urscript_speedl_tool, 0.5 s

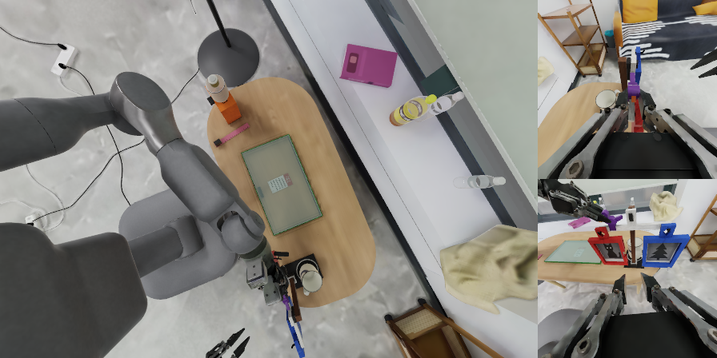R -79 629 -459, 69 57 44, 54 0 -84, 29. L 45 596 -321, 36 51 -78, -92 7 -38, 17. Camera 841, 0 100 6, 100 0 0

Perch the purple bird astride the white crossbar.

speedl(in_tool([0.000, 0.000, 0.000, 0.00, 0.00, 0.00]), a=5) # right
rq_move(167) # right
speedl(in_tool([-0.001, 0.003, 0.002, 0.00, 0.00, 0.00]), a=5) # left
rq_move(168) # left
